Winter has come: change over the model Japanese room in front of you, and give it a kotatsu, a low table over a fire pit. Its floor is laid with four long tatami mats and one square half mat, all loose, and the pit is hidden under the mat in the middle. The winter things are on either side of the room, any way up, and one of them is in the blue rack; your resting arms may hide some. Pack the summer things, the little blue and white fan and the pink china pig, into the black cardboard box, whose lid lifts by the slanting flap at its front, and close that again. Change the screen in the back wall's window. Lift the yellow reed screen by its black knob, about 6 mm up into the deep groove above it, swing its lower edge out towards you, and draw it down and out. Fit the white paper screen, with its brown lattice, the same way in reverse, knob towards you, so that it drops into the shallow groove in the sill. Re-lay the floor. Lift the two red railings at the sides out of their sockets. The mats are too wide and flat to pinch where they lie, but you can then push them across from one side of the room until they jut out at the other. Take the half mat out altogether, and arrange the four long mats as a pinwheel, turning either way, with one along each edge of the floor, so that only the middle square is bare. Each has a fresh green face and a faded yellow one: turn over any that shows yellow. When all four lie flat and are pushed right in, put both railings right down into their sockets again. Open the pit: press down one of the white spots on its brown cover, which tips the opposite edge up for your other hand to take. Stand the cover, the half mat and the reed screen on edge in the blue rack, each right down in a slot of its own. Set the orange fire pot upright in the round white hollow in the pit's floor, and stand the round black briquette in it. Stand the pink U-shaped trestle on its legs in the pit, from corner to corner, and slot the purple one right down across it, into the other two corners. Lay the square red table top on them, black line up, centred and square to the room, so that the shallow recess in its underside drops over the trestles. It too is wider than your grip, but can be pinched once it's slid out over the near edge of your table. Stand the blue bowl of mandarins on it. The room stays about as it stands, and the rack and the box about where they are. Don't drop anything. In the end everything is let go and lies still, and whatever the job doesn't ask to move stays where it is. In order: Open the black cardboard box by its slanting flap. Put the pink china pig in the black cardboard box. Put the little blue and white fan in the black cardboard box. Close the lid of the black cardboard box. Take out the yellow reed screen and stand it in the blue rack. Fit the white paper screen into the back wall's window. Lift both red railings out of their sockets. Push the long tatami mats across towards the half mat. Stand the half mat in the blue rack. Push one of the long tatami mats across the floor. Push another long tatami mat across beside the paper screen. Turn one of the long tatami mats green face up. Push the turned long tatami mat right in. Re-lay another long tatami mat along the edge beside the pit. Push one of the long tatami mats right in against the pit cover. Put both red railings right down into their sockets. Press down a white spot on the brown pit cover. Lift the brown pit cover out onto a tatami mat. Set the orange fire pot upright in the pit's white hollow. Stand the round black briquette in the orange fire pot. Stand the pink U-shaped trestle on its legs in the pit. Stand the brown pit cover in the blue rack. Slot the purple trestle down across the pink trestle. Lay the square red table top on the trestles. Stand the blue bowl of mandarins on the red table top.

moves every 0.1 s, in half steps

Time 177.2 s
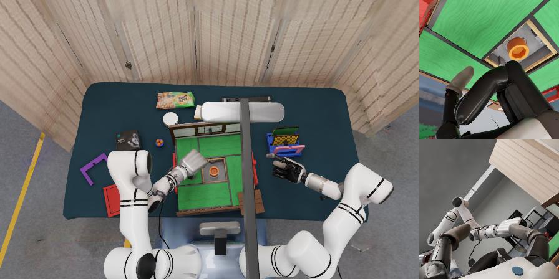C567 R561744333411457516477572566053e610677291 L486773330531592478566496575045e448672306

L377482477508486508500
L377490477506486508500e413500482
L375494476504486510500e411500476
L373500476504484510500
